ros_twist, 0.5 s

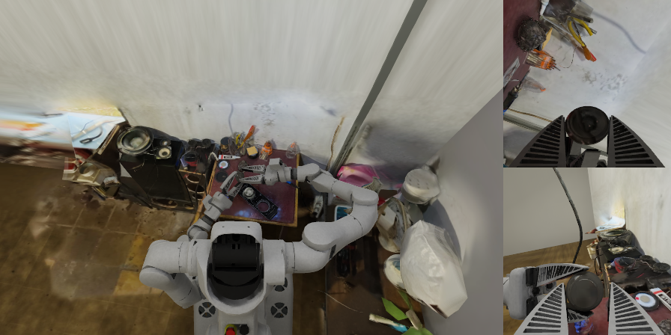R 490 -1 187, 13 96 -26, 98 -17 -14, 61. L 481 27 172, 80 -56 21, 12 49 86, 60. Camera -187 -36 1349, 53 0 -85, 0 -100 1

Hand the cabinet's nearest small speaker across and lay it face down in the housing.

right_twist: {linear: {x: -0.002, y: 0.000, z: 0.000}, angular: {x: -0.01, y: 0.00, z: 0.00}}
right_gripper: {position: 0.040}
left_twist: {linear: {x: 0.000, y: 0.000, z: 0.000}, angular: {x: 0.00, y: 0.00, z: 0.00}}
left_gripper: {position: 0.055}
